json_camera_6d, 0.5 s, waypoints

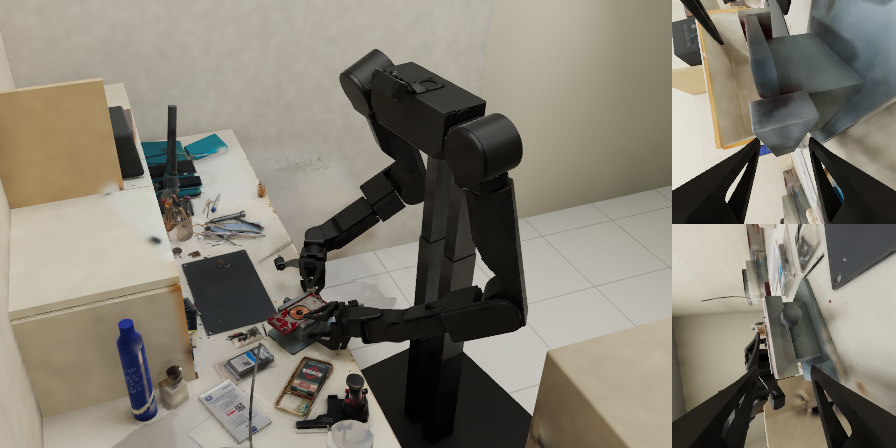R -68 177 1855, -6 76 -65, 2 65 76, 59. L -63 252 1753, -95 5 31, 18 91 38, 56. Base. Camera 1261, 0 -83 -56
{"right": {"position": [-0.068, 0.177, 1.855], "rotation": [-0.998, -0.034, 0.057, 0.021, 0.651, 0.759], "gripper": 0.059}, "left": {"position": [-0.063, 0.252, 1.753], "rotation": [0.262, -0.415, 0.871, 0.176, 0.908, 0.379], "gripper": 0.056}, "base": [0.000, 0.000, 0.000]}

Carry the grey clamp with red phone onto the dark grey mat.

{"right": {"position": [-0.069, 0.180, 1.854], "rotation": [-0.998, -0.034, 0.057, 0.021, 0.651, 0.759], "gripper": 0.059}, "left": {"position": [-0.064, 0.252, 1.755], "rotation": [0.263, -0.418, 0.870, 0.177, 0.907, 0.382], "gripper": 0.016}, "base": [0.000, 0.000, 0.000]}
